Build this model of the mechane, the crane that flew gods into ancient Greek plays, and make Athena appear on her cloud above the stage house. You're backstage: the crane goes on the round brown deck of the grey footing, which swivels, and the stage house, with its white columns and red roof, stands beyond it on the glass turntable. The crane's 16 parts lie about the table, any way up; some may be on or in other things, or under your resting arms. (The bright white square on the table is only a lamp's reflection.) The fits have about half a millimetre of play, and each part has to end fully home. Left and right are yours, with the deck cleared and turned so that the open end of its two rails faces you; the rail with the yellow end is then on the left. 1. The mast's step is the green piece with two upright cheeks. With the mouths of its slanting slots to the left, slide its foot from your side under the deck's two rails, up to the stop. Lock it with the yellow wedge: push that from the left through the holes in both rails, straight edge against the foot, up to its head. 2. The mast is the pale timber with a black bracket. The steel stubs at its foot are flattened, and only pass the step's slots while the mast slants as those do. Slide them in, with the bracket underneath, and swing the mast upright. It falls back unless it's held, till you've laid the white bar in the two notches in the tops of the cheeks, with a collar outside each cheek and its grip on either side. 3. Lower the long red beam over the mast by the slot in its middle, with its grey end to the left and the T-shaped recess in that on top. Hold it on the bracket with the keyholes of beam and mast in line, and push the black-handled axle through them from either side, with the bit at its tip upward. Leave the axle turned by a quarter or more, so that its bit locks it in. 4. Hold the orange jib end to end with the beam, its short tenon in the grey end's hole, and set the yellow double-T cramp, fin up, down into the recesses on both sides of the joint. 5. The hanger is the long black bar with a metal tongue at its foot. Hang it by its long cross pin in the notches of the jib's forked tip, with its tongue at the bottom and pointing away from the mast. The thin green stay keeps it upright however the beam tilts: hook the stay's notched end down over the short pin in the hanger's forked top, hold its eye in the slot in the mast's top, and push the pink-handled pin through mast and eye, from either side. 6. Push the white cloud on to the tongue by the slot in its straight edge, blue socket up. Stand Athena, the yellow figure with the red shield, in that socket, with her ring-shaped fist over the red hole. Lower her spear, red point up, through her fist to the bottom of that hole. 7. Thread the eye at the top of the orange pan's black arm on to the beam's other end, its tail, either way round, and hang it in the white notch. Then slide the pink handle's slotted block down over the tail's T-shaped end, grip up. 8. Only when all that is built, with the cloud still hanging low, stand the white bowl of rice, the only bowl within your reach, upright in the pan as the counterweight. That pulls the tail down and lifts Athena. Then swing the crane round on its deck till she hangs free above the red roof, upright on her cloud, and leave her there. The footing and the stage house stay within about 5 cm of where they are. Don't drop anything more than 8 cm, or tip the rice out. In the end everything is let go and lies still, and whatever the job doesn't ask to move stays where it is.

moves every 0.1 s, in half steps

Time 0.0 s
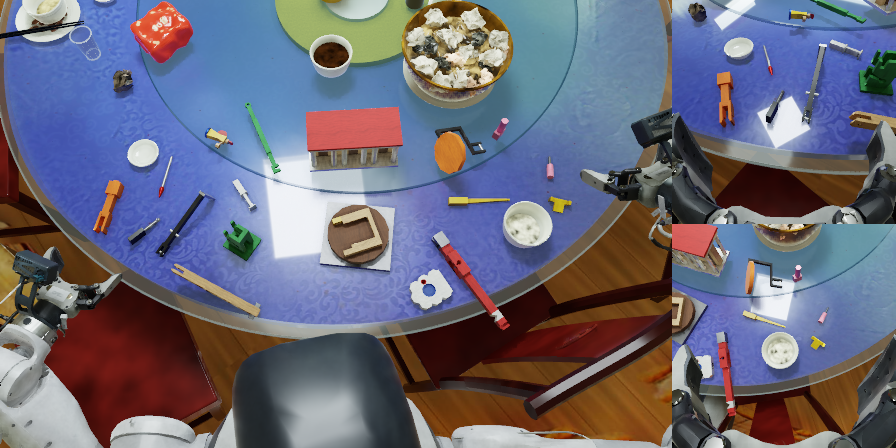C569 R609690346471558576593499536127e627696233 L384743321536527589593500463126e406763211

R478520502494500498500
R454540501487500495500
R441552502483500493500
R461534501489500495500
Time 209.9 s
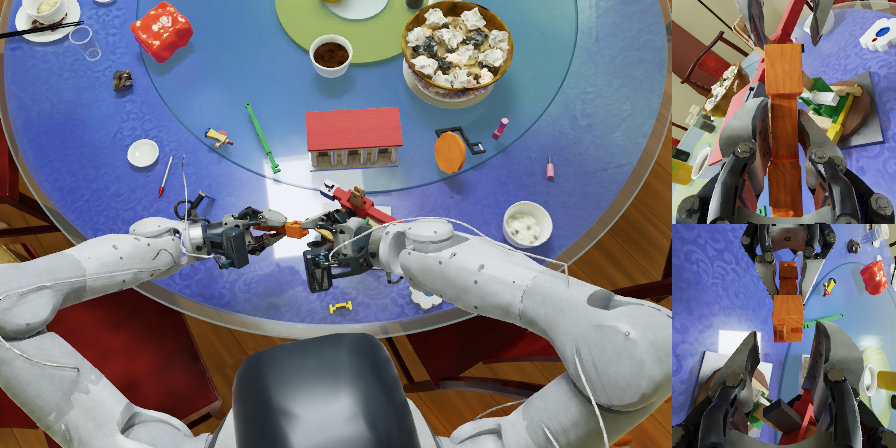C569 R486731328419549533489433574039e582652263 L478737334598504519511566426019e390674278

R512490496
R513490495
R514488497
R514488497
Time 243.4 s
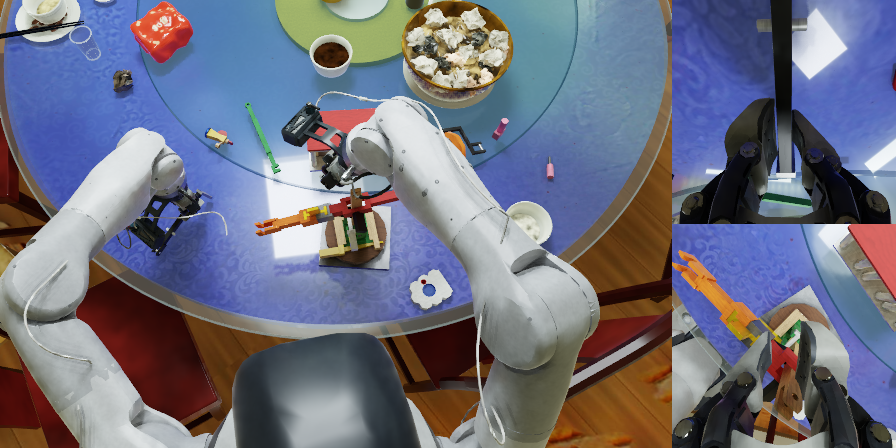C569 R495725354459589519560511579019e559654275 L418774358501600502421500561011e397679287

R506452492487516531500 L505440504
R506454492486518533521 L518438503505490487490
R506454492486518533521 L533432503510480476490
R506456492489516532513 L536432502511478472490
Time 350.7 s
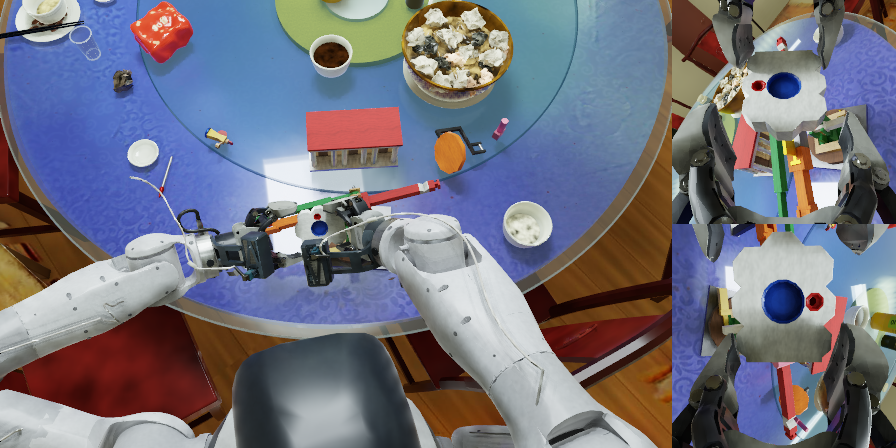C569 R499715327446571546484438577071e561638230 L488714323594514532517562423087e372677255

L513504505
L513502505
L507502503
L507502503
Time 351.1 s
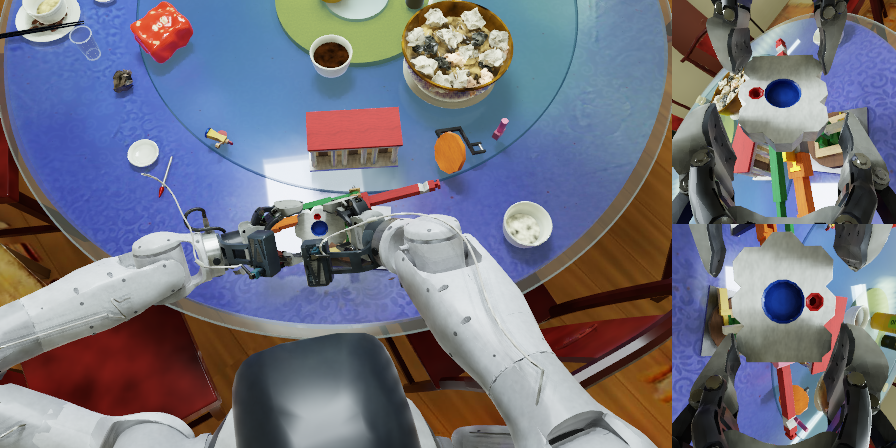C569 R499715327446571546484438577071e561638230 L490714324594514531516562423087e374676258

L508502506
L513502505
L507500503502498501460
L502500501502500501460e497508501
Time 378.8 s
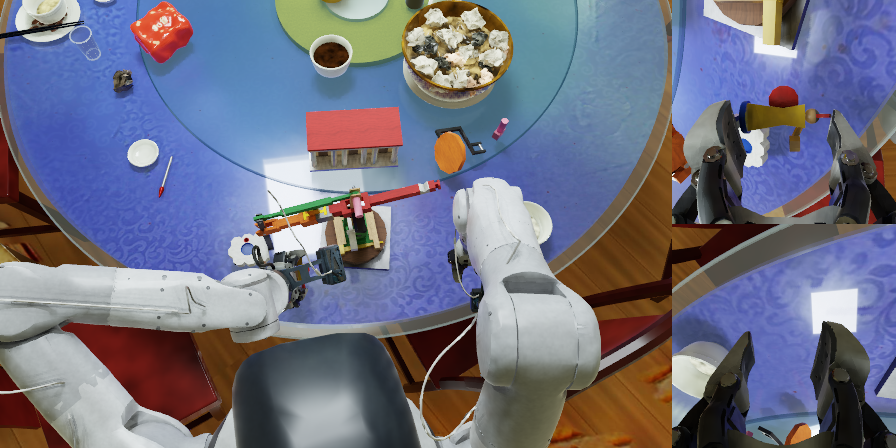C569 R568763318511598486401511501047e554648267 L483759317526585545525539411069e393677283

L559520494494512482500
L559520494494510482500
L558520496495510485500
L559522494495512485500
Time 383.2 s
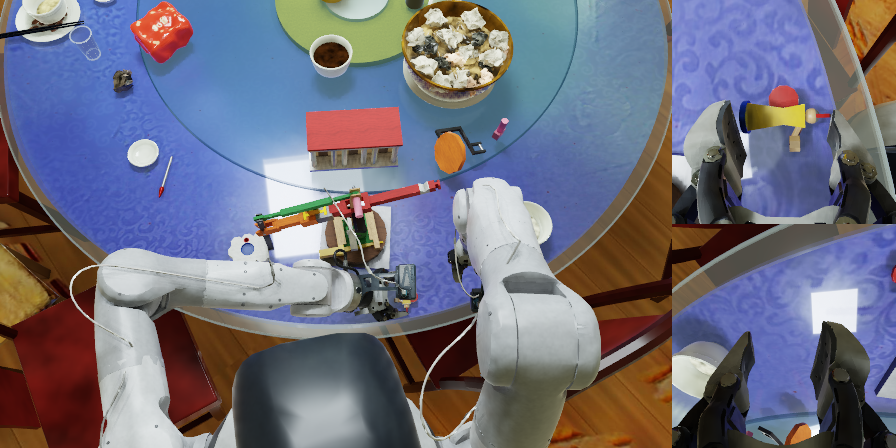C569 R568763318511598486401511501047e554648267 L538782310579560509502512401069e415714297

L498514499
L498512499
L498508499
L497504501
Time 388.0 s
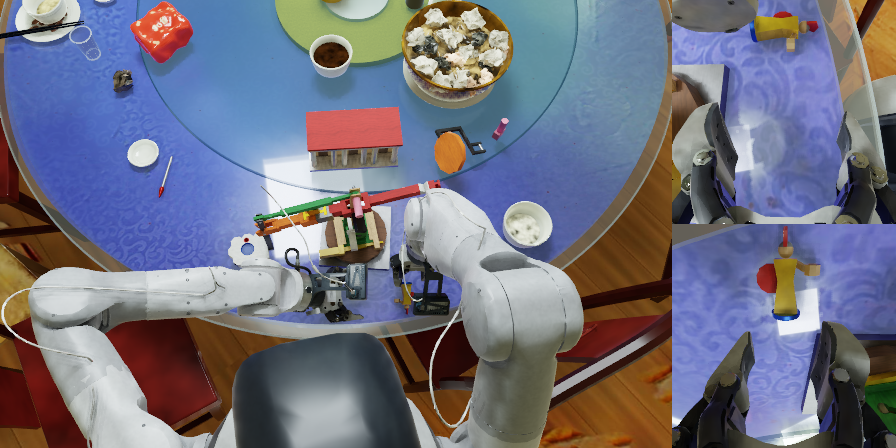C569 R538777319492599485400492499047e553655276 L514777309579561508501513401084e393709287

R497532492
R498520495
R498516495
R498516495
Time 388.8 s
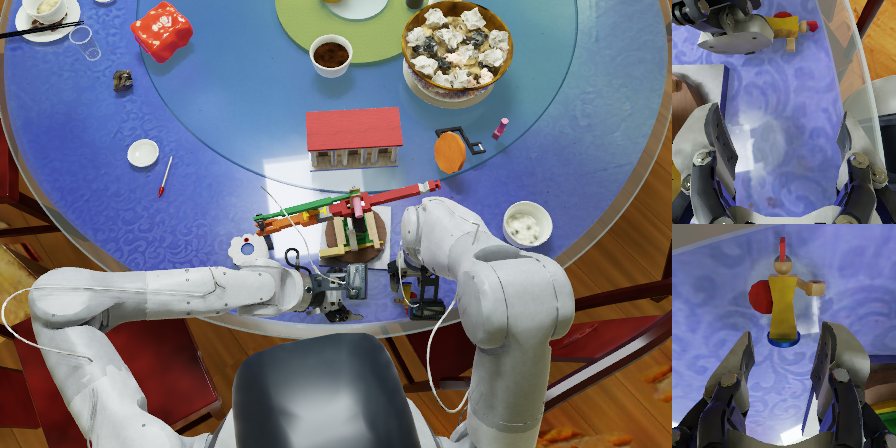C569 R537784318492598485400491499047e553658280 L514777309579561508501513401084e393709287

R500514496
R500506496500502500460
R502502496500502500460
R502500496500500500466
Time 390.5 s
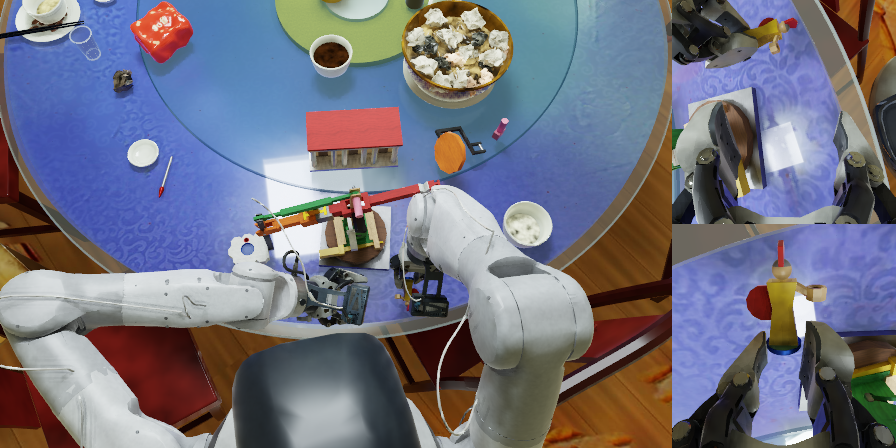C569 R535769317486597481401487506026e555652272 L512758304577562513481542411078e388698284

R468386530491526522490 L495418485533518503494
R469386528491526522490 L493424491534518505494
R469390528490528524490 L490430498535518510494
R467392528490528524490 L490432503535516510494
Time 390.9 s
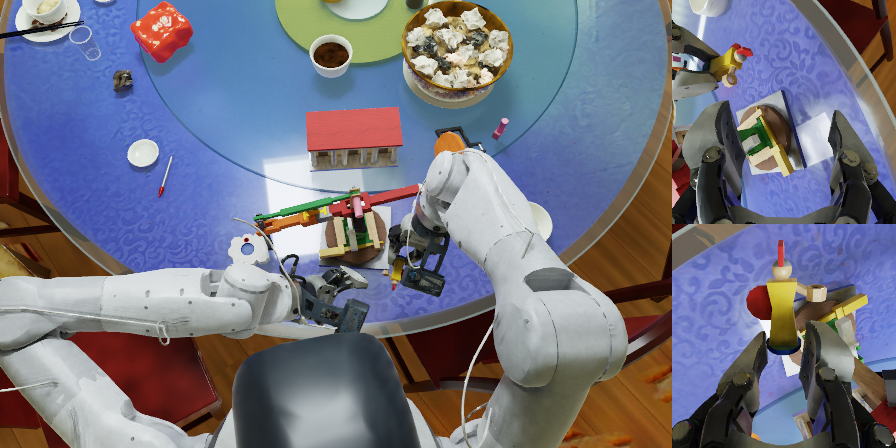C569 R529746321466591477408472528026e562649268 L510744302576563518468560427070e385691280

R470400526488528523490 L488434508537516511494e489476485
R470408526488526523490 L487438510536516513494e491482485
R470420526489528521490e539504499 L488438513535514510494
R470426525489528521490e546506499 L488438514535514510494
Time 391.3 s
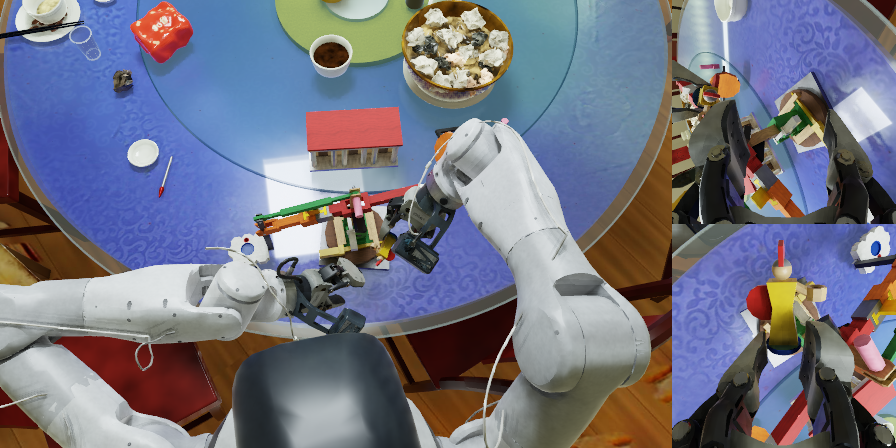C569 R522729325447582478421463549026e567649266 L507733304573564525454572448062e384686278

R465428522488526525490 L485440515536514513494
R465430522488526525490 L484440517535512514494
R469436522488526523490 L484440519535510514494
R470440520488528523490e535506495 L482438523535508514494
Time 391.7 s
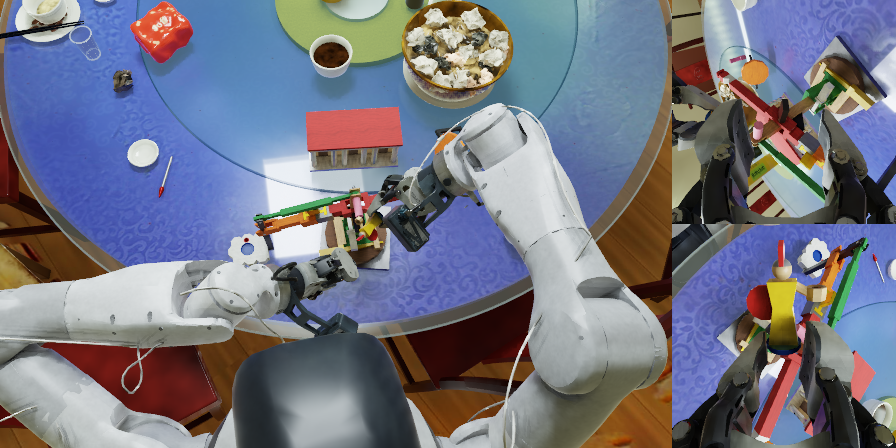C569 R515715330430569483440456567026e572649266 L503722307568565535442576471053e383681274

R469444522488528523490e535506493 L481440525535508514494
R466446519488526525490 L482440527537508515494e496484488
R469452518486526523490 L479442530537506515494
R472456516486526523490 L481440531535506514494
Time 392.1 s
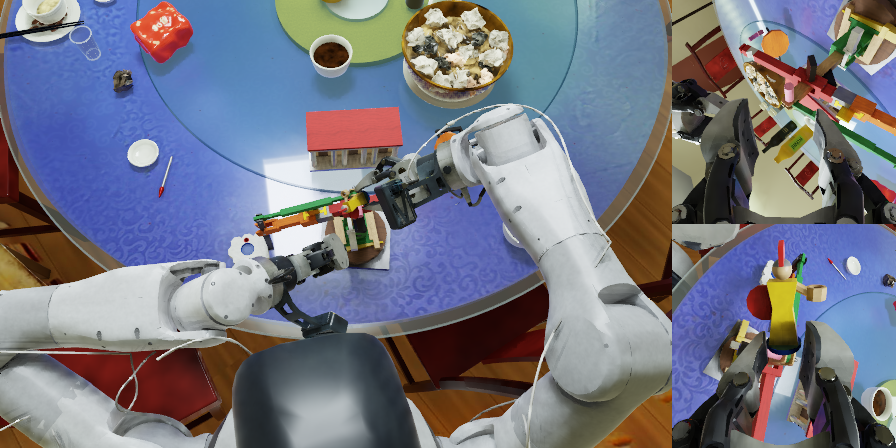C569 R508704334416554493464455582026e575649264 L499711313563562548432573494045e382677272

R473464519486526523490 L479442537534504516494
R471472518485526522490 L479442541534502516494
R472484516485526520490 L479444546533500514494e501466477
R472492515485526520490e469486487 L478444549533500514500e500462474
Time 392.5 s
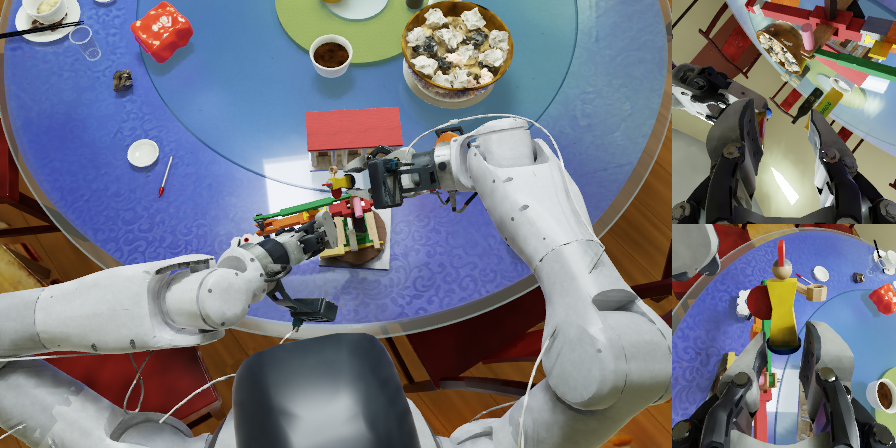C569 R502698339408538506489460591026e573648262 L495699321557555561424564514038e382672269

R484500507491516511490e473490491 L482468534522498509500
R486506507493514508490 L483472530519498508500
R481500514492518514490 L484470534521498511500
R482504508493514512490 L484468534520498510500e505470478
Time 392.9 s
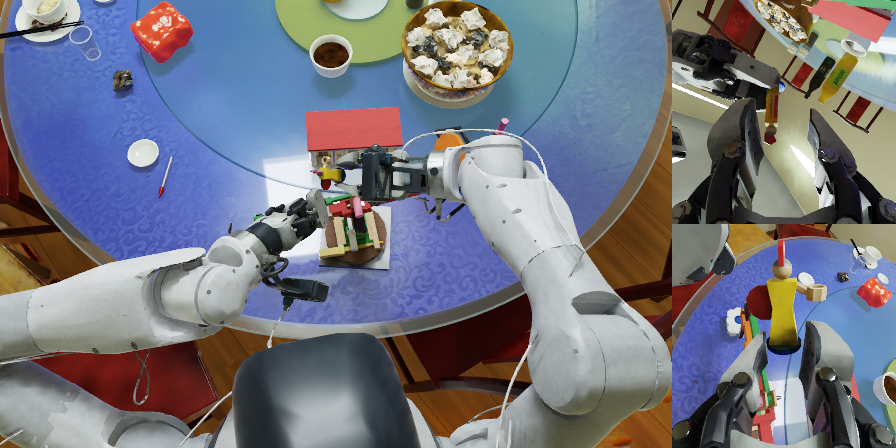C569 R498698341406530515504465594026e569646260 L492693328553548570420555522037e382669266

R490504503495508507490 L492482519511500505500e505466476
R492502503496508505490 L491484518511498505500
R491500507495508507490 L491484518510498506500
R490500504495506507490 L493484517508498506500
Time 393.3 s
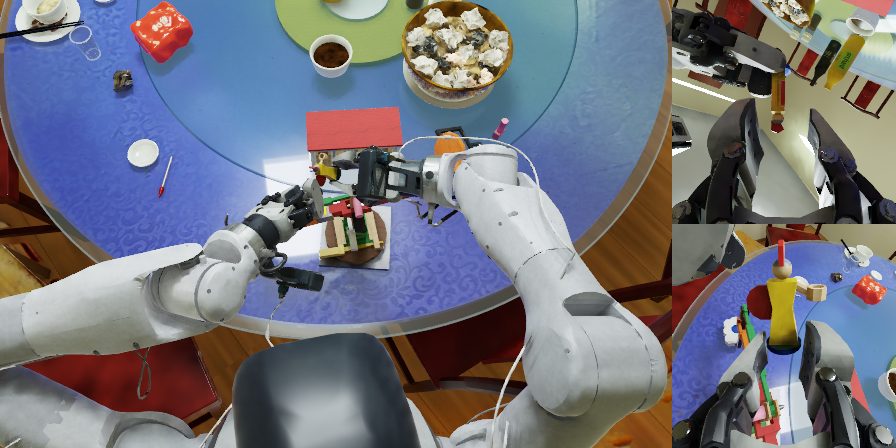C569 R496698342405526520511469594026e567646260 L490689332551545574418550526037e382665263

R491502505496506505490 L494486515509498504500e505478483
R492502503497506503490 L495490511507500503500e504476480
R495502502498504504490e507500499 L494492510507500503500
R495500502498504504490e511502500 L495490511506500502500
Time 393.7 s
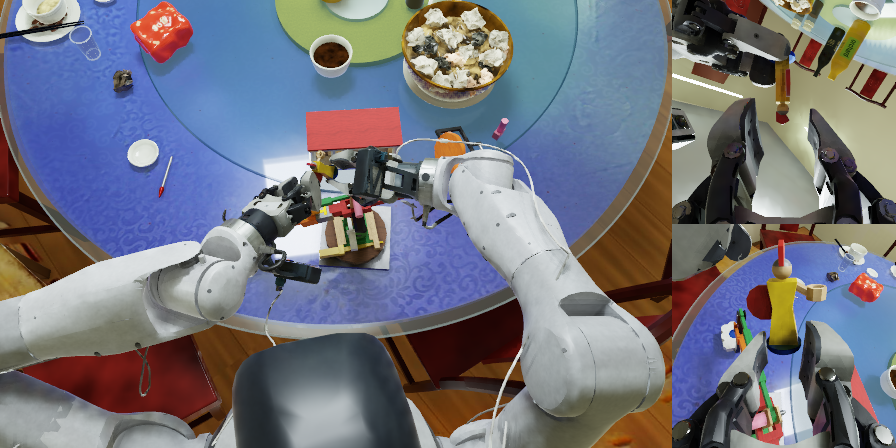C569 R495699343406524523516471594026e567645260 L489688334550542576417547529037e383662260

R493498501498504506490 L496490509506498502500
R493498501498504506490 L495488511506498502500e506480485
R497498501 L498494506e508478481
L497498503
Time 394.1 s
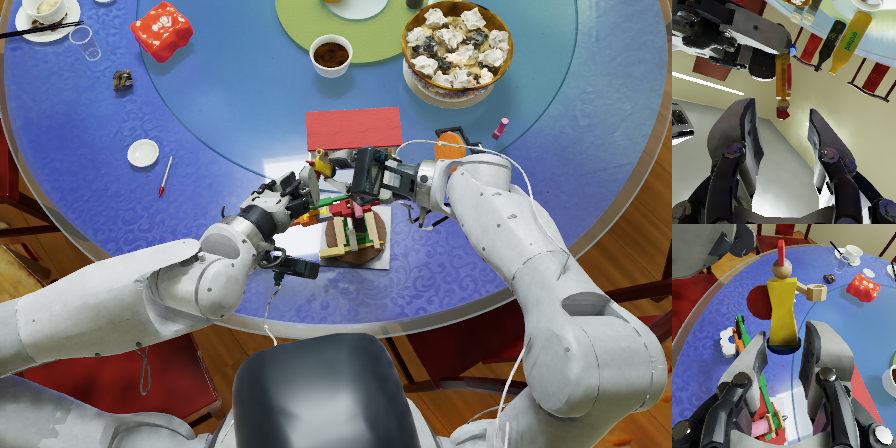C569 R495699343406522525519473594026e567646260 L488686335549540577416545530037e384659259

hold
hold
hold
L510506513502502501500
L516510524504504502500
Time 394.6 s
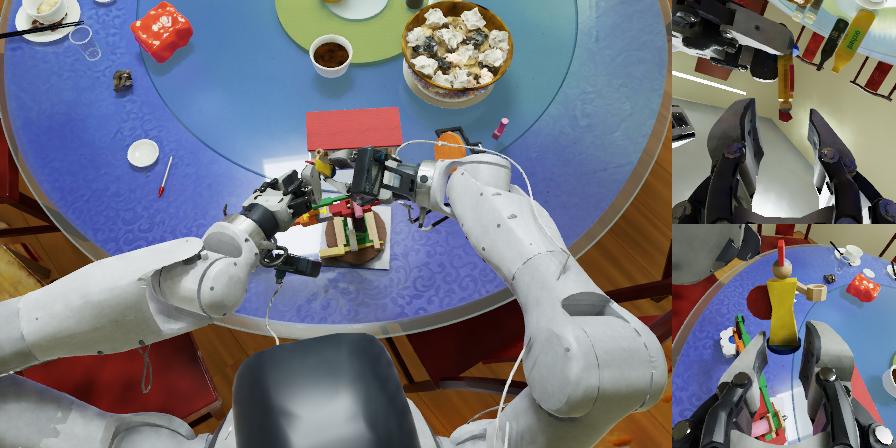C569 R494699343406522525519473594026e567646260 L490686337550539577416545531037e385659259

L515514526
L510510517
L507508514
L507506514e513486501
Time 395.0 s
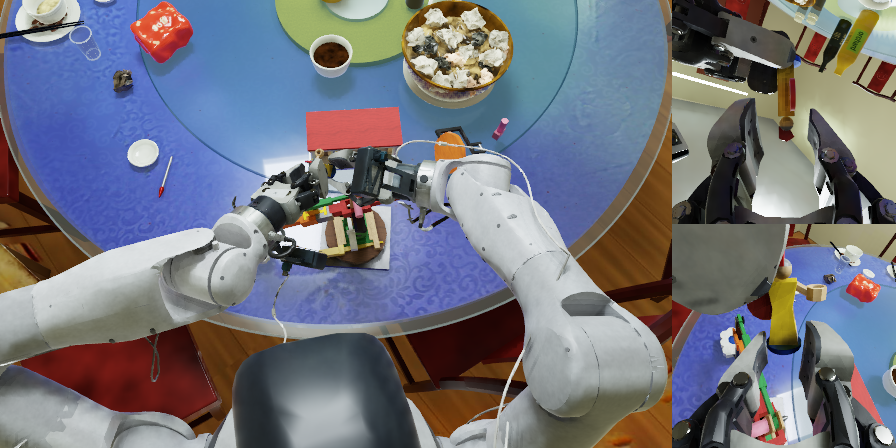C569 R494699343406522525519473594026e567646260 L492689340550539577416544532037e387658262

L507506514e513484499
L504504512502500501500
L501502509
L503504508
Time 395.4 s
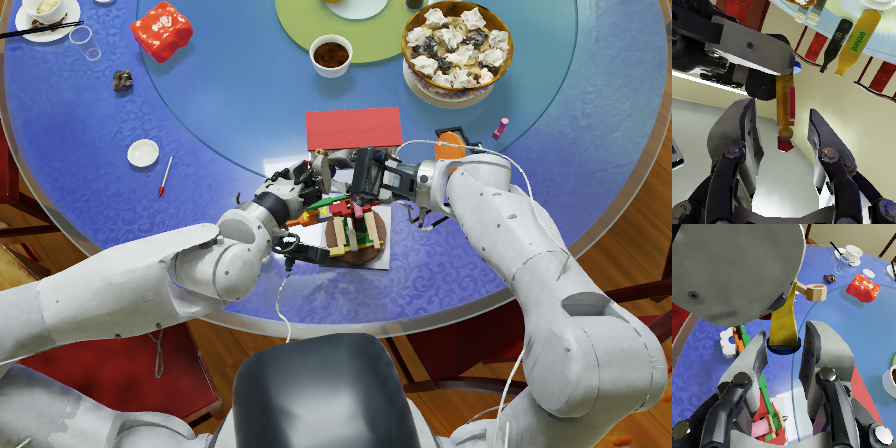C569 R494698343406522525519473594026e567646260 L493689342550539577416544532037e389656263

L506504511
L506506511
L501504507500500500463
L501502503500500500463
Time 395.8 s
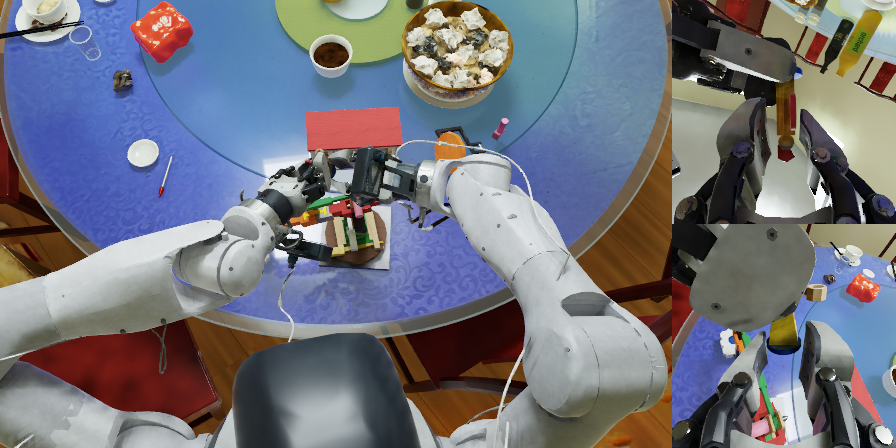C569 R494698343406522525519473594026e567646260 L494690343550539577416544532018e390656264

L499500502500500500477
L499500502500500500487
L499500502500500500487
L499500502500500500487
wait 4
R498500499500500500516
R498500499500500500516
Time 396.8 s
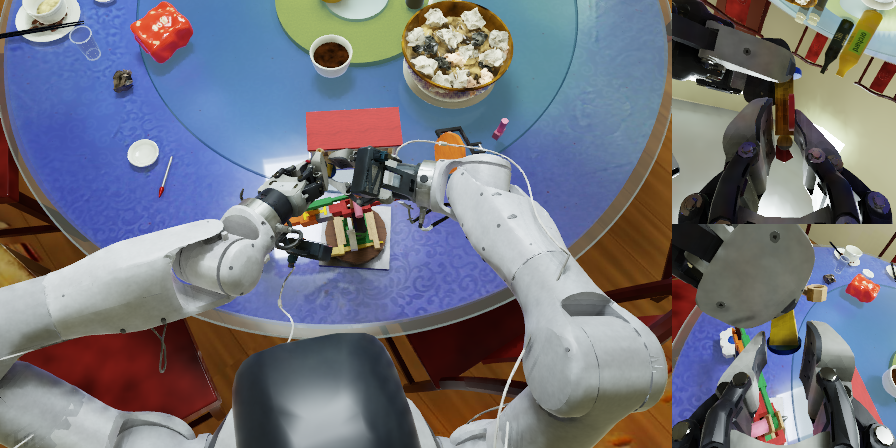C569 R494698343406521525519473594032e567646260 L494690344550539577416544533014e390656264

R498500499500500500514
hold
hold
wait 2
R521498496
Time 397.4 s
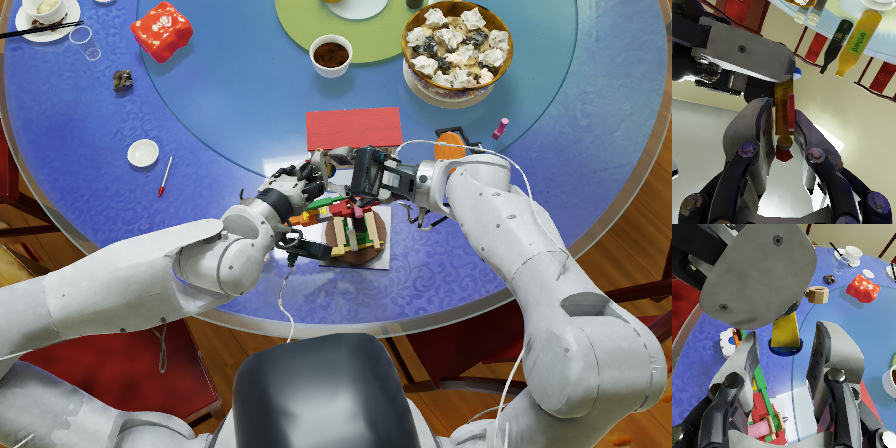C569 R495698343406522525519473594040e568645260 L494690344550539577416544532014e390656264

R541492491
R532492496
R528492494
R532494491
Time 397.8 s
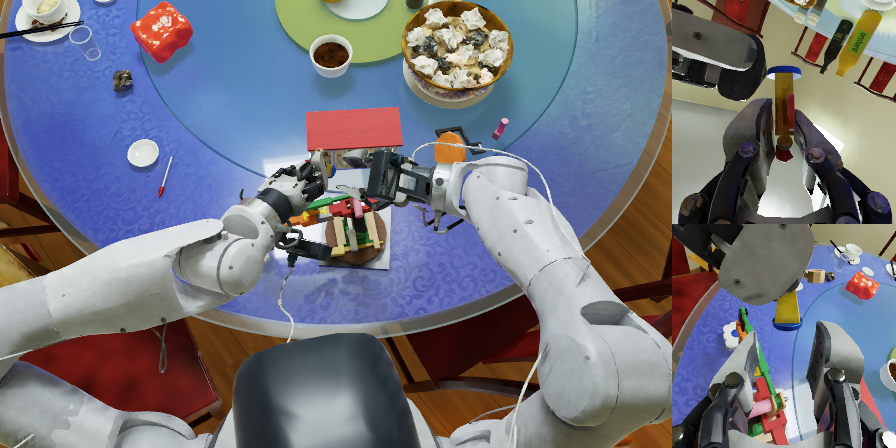C569 R501697341406522525518473594040e572645257 L494690344550539577416544532014e390656264

R533492494e536504487
R519496497e529504492
R514494497
R515496495
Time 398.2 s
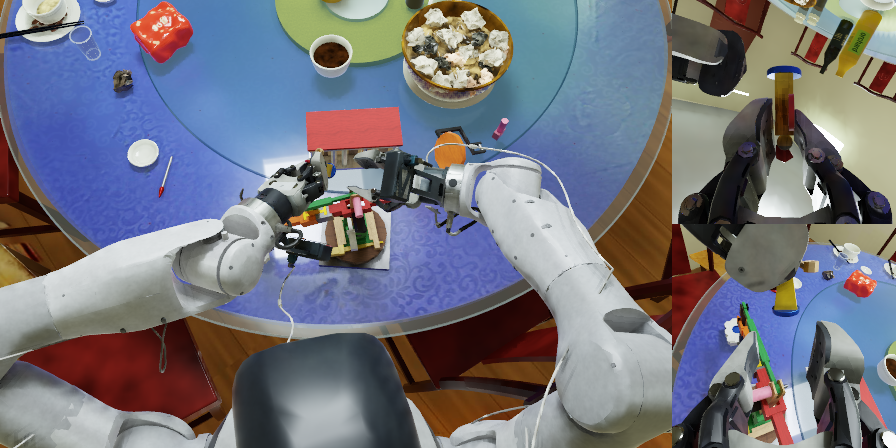C569 R505696341406522525519473594040e576646256 L494690344550539577416544532014e390656264

R517496496
R515496495
R515496495
R517496496
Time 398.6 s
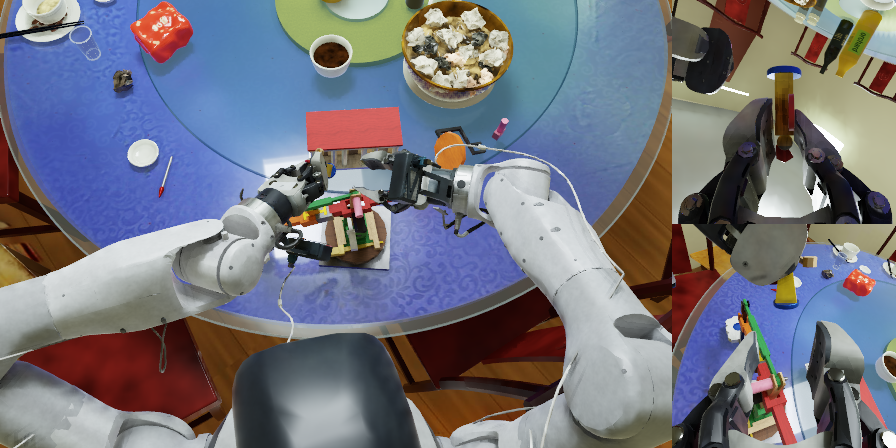C569 R508695340406522525519472594040e578646254 L494690344550539577416544532014e390656264

R514498497
R509498499
Re513504501
Re511504500
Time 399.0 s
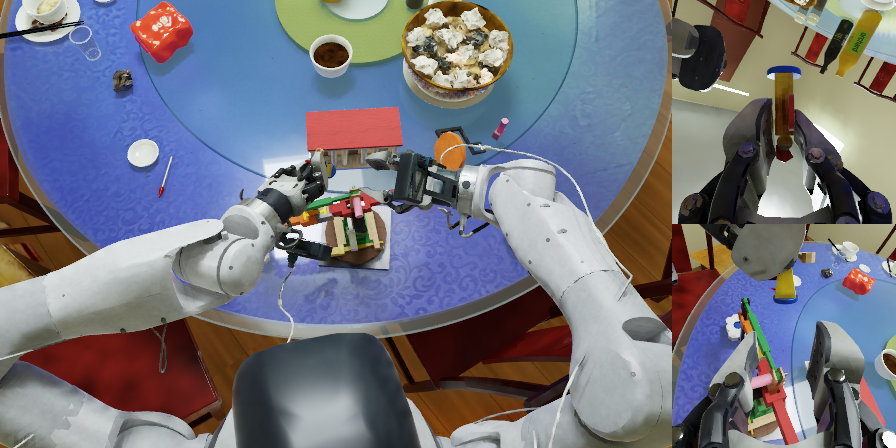C569 R509695340406522525519473594040e579646253 L494690344550539577416544532014e390656264

hold
hold
hold
R473498487494504500500 L484510498490502498490
R448496474487510501500 L470522494481502494490
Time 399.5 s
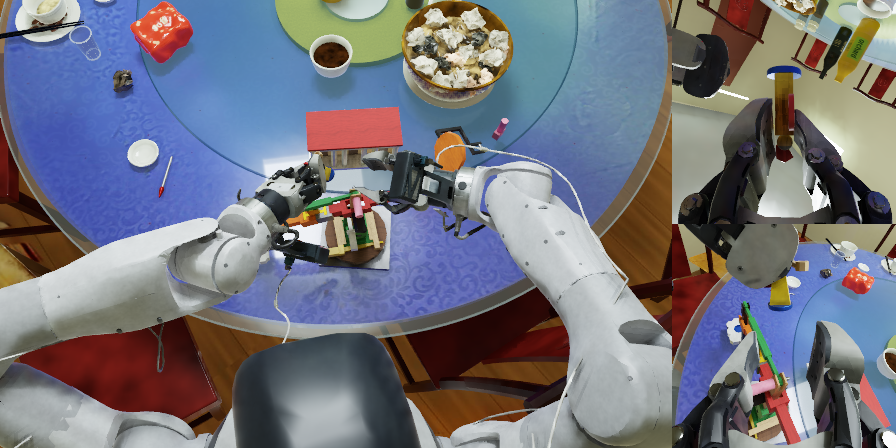C569 R506694339406521528522476594040e578645252 L492692343552542574417546532014e388657263

R435498465484508498500 L460524499477502493490
R448526470486506497500 L457526500477502493490
R457550474491506496500e489498500 L451524504479500494490
R460564475490506498500e498502510 L450526501478500495490
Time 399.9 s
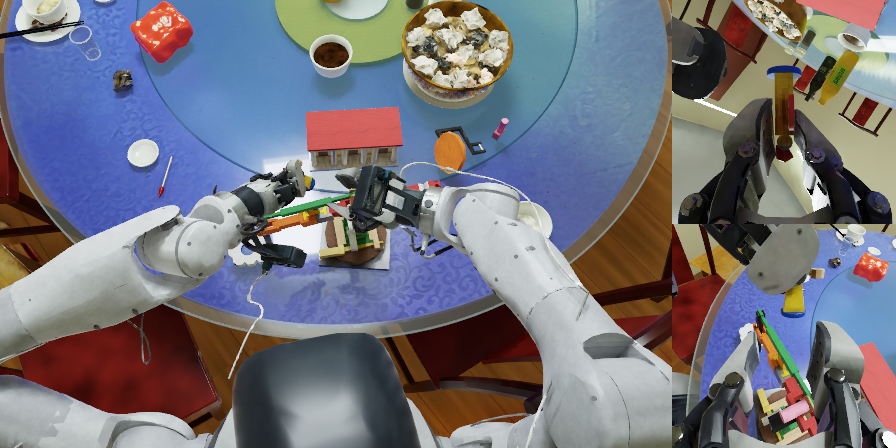C569 R496700333408525531528483595040e570642249 L484697342555552566420554525014e382662259

R473538482493502501500 L467516502486500497490
R477544486494502500500 L461514506489498500490
R473556487494504500500 L444520505486498503490
R468572478489504500500 L431522511484498502490e475532483
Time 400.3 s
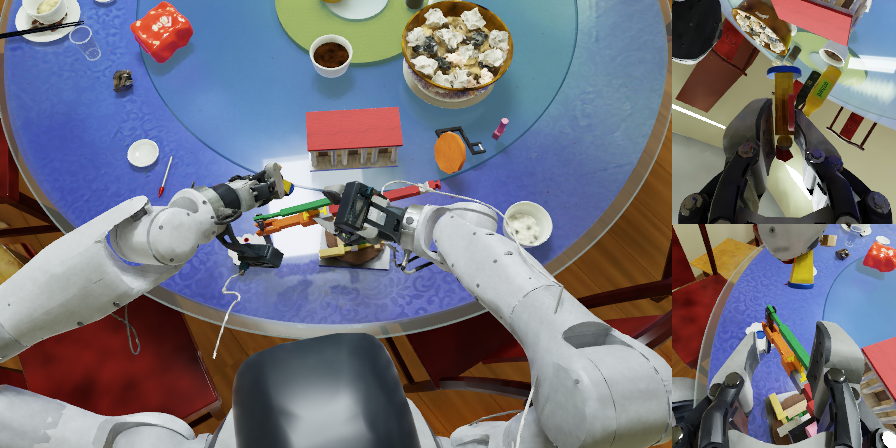C569 R490710331409526533531487594040e568642252 L474701342555558560419555520014e378666255

R480546485492502499500 L456514508488498502490e483524493
R481548488492502499500e498510525 L458516509492496503490
R476558490494504500500e498514536 L446520504493496508490
R473574482491504501500 L434526508490494509490
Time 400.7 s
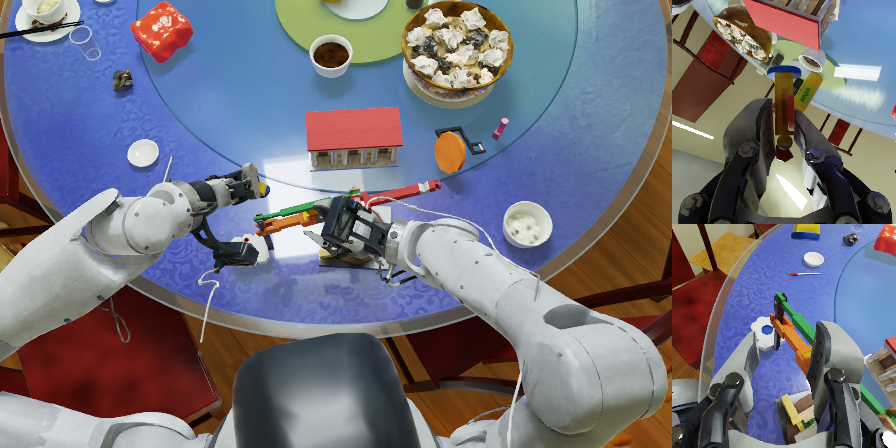C569 R486720329410528534533491594040e566644258 L464705343551565557416553514014e375670253

R482546486494502500500 L458516507493496506490
R486550488494500500500 L459522505495494507490
R484560491496502500500 L447532502497494514490
R480578485492502499500 L439540501496492516490
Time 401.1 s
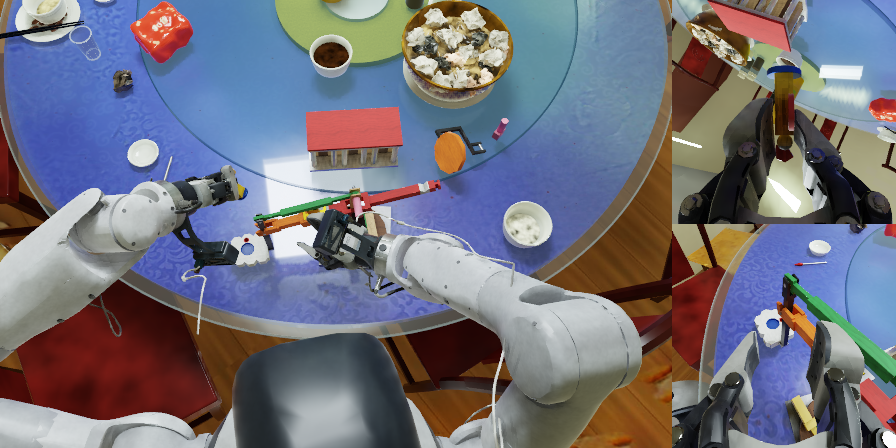C569 R483731327411529535535494594040e563648265 L453709344543570557412546510014e373672250

R487550490 L463526500496494509490
R489550491496502500500e499526539 L471532497497494512490
R486562492497504501500e497536549 L464546494499490517490
R482576486493502501500 L457558489499490519490e490520494
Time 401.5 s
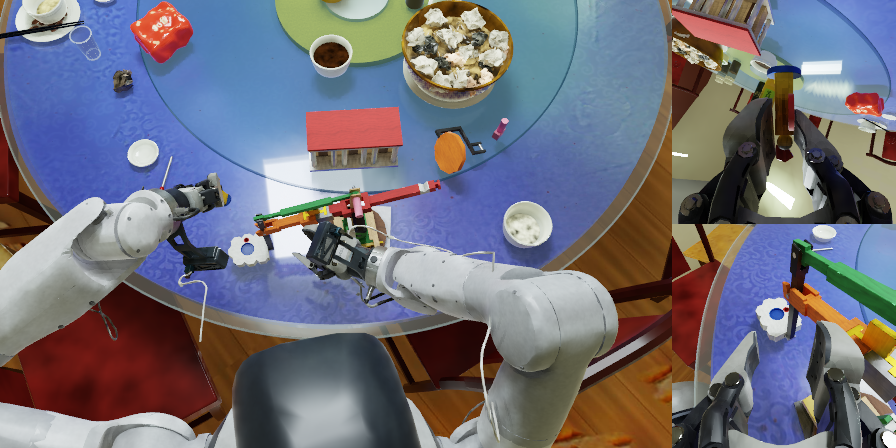C569 R480743326411529536537496593040e561654274 L445717344531574560407536504014e372674249

R487550488494500500500 L473538491497494512490
R488548493494502500500 L493542486498494510490
R484560496 L499556482503492514490
R481576488494502500500 L500572474502492516490
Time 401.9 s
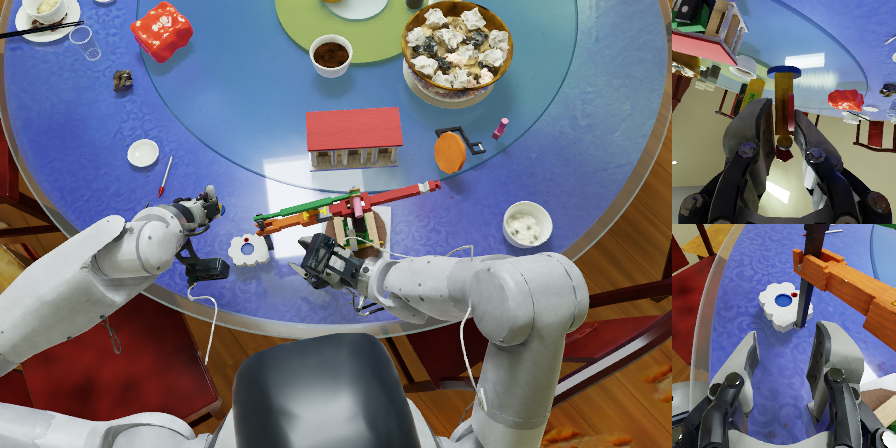C569 R477754324412531536538499593040e558660282 L442726342520575563404528498014e371676249

R488550493 L501550481500496511490
R495518496e505516513 L505552478500494511490
Re509506504 L505564478503490514490
L510576470501494518490
